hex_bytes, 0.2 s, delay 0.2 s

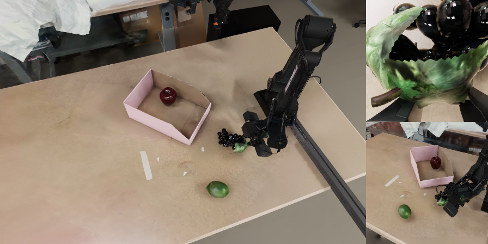R 249 849 422, -50 87 -6, -19 -4 98, 26. Camera 878, 0 85 52, 100 0 0

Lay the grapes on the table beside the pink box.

82F81681D8007FF803AC7
